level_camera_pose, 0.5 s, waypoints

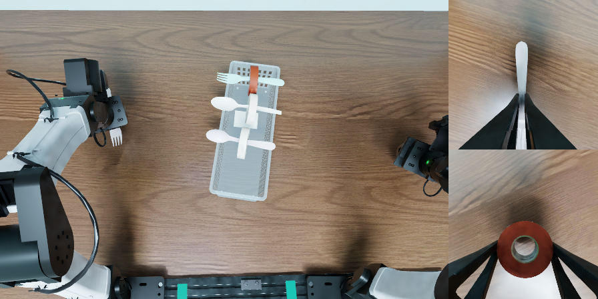R 452 738 248, 16 86 49, 92 6 -39, 74. L -273 722 343, -10 91 41, 96 -2 28, 9. Camera 792, 0 94 34, 100 0 0
R613684312516586549592506461074 L432680336490591541596498528009

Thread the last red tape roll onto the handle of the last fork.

R577666304464560572593526526050 L457670320539580545587484454000
